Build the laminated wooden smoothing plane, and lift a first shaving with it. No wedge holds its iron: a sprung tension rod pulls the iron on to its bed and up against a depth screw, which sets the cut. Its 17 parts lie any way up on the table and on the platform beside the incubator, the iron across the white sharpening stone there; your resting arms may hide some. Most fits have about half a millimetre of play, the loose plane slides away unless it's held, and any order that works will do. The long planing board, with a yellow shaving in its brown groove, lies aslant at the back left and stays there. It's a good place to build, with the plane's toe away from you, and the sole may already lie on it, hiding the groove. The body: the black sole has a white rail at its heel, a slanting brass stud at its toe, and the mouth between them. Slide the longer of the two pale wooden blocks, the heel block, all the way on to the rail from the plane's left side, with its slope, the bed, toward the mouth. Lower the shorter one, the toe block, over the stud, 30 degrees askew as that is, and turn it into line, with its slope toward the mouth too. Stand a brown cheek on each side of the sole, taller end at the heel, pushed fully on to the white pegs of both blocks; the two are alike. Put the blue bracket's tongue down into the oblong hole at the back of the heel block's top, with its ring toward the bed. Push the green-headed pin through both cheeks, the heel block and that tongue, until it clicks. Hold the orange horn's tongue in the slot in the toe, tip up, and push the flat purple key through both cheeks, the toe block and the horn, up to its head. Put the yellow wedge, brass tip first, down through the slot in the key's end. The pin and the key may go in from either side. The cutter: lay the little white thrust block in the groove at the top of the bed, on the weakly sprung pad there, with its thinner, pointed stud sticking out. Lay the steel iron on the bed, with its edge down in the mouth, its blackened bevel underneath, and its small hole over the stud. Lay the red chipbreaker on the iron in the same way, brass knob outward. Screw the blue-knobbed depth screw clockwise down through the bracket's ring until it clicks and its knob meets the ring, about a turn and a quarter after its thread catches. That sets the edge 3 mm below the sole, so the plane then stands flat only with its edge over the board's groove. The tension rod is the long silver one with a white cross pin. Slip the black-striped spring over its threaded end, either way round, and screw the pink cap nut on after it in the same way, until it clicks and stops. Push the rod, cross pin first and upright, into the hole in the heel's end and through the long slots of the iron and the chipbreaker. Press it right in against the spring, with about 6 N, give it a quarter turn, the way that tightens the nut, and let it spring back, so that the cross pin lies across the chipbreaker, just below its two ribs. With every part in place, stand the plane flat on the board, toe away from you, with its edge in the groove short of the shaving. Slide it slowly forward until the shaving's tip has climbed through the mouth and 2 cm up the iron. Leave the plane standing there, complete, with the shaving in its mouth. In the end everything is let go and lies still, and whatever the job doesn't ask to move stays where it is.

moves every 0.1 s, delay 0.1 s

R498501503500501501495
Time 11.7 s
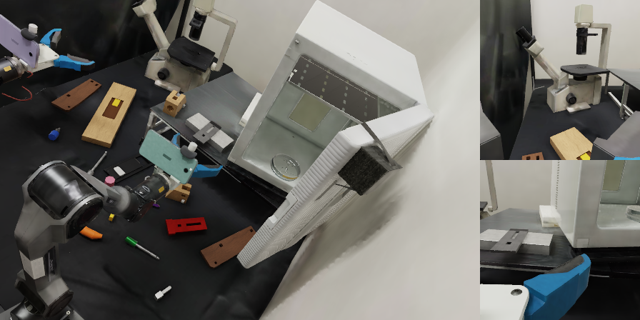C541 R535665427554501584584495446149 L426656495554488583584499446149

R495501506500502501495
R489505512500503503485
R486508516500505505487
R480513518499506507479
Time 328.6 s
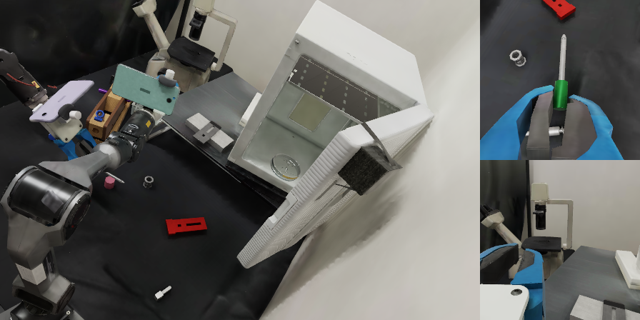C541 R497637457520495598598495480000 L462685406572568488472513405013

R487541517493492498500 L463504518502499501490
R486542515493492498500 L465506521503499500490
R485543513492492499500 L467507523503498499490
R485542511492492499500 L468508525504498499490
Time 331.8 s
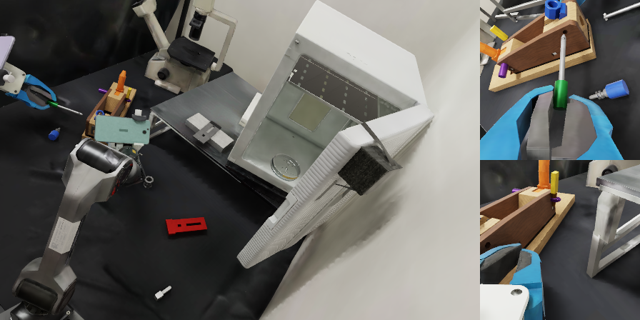C541 R467701462475532591596499527000 L417692460579554531497554416013

R497511496 L505512497
R497511496 L504509497
R498509496 L504508497
R499506497 L503508497
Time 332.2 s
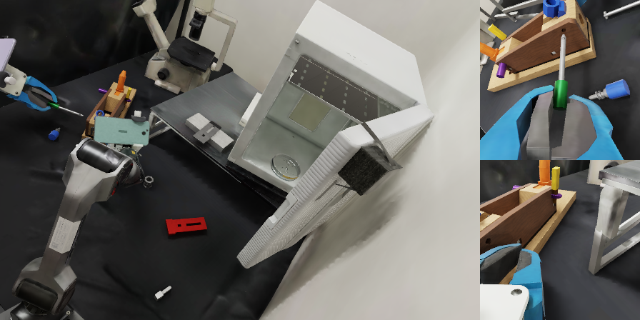C541 R467703461475533591596500527000 L417693460579554531497554416013

R500503499 L503508497
L503506497
L502504498
hold
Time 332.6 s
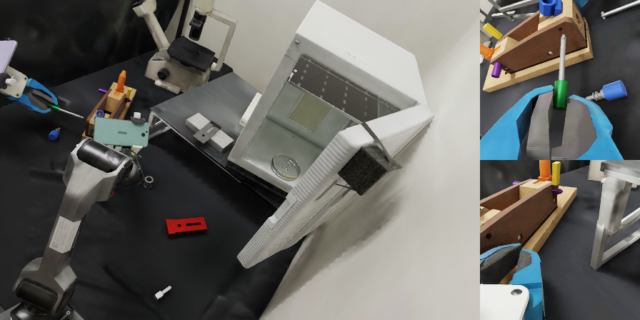C541 R466704461475534591596501527000 L418695459579554529496552415013

hold
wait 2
L502499501500499500490
L503499501
L504499502500498500490
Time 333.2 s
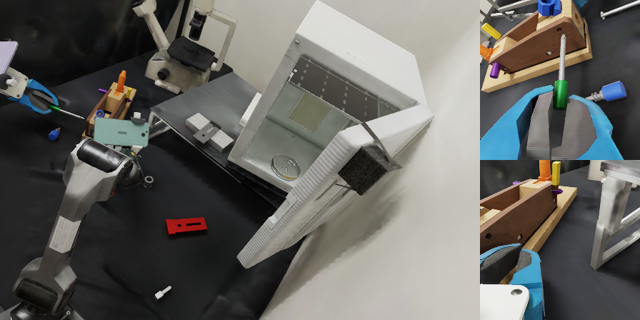C541 R466704461475534591596501527000 L419695459579554530496552415013

L505499502500497500490
L503498502
L501498501
L500496501
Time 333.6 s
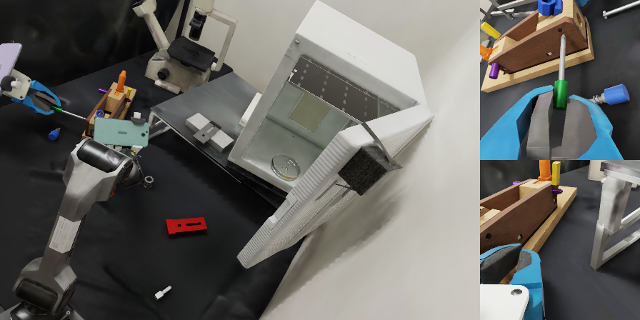C541 R466704461475534591596501527000 L420696459578555531497552415013

L500496500
L500496500
L500496500
L500497500
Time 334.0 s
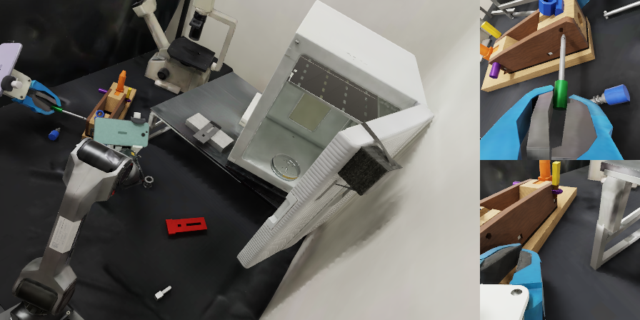C541 R466704461475534591596501527000 L420696459578554531498552415013

L500498500
hold
hold
hold
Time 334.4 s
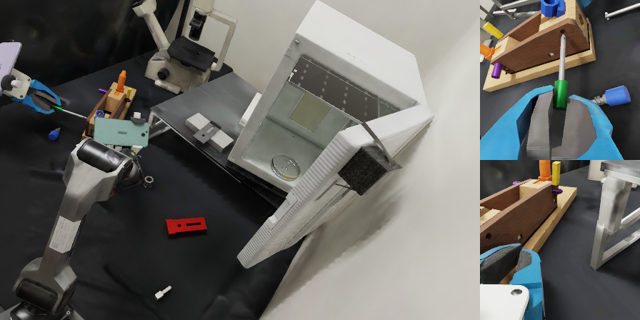C541 R466704461475534591596501527000 L420695460578554532498552415013

R498499500
R496499500
R495499500 L501500500
R495500500
R498500499 L502499500
L503499500
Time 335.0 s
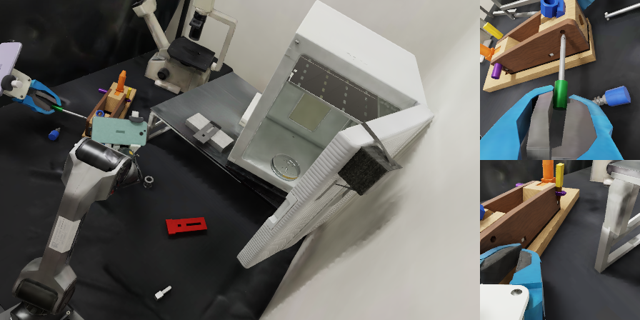C541 R465704461474533591596501527000 L420695459578554532498552415013

R500501498 L504499500
R500501498 L505499500
R501501498 L505499501
R500501498 L505499501
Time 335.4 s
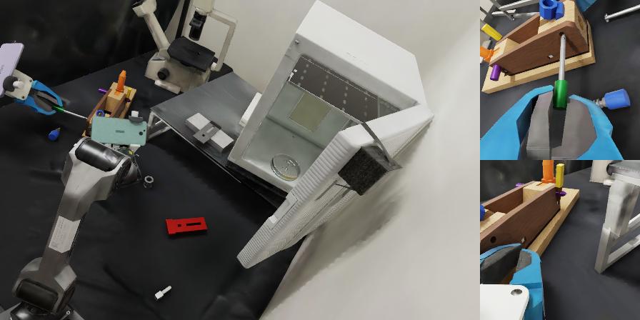C541 R465704461474533591596500527000 L421695459578555532498552415013

L505499500
L506498499
L506498499
L506498498
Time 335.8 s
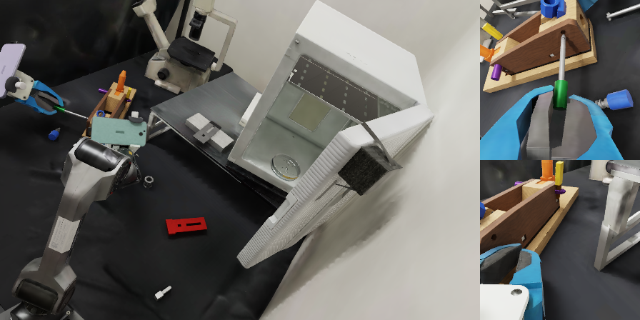C541 R465704461475534591596500526000 L422695460577555533499553415013

L506498498
L506498498
L506498497
L505498497
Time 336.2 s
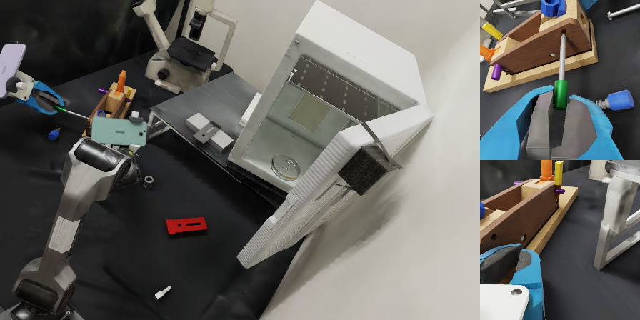C541 R465704461475534591597500526000 L422695460577555533499553415013

L505498497
L505498497
L504498498
R498499500 L503498498
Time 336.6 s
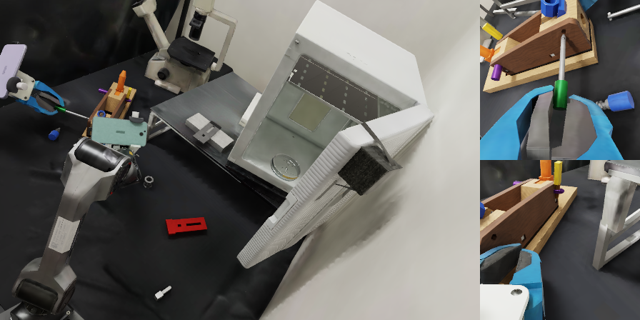C541 R466704461476534591597500526000 L422695460577555533499553415013

R497499500 L503498498
R498499500 L503498498
R497499500 L503498498
R497499500 L502498498
R498499500 L502499498
R497499500 L502498498
R498499500 L502498498
R498499500 L502498498
R498499500 L502499498
R498499500 L502499498
R498499500 L502499498
R498499500 L502498498
R498499500 L502498498
L502498498
L502498498
L502499498
L502499498
R499500500 L502498498
R500500500 L501498498
L500498498
R501499500 L500498498
L499498498
L499497498
L499497498
L499497497
L499496497
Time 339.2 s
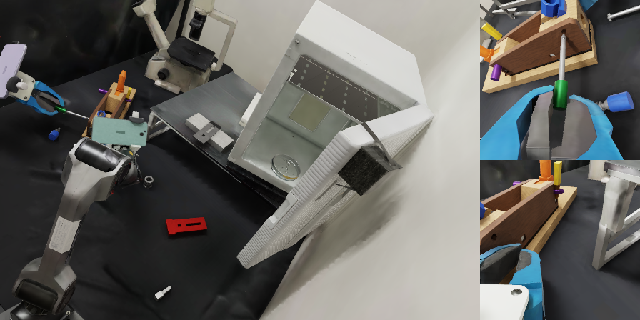C541 R466704461475534591597500526000 L422695460577555532499552415013

L500496497
L500496497
L500496497
L500497497
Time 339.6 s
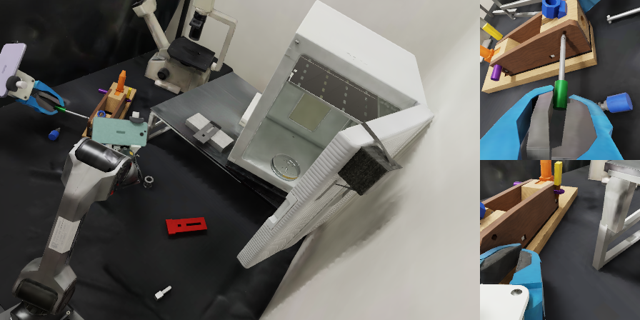C541 R466704460475534591596500526000 L422695460577555532499551414013

L500497497
L501497498
R503501501 L499499500
R503502501 L500499500
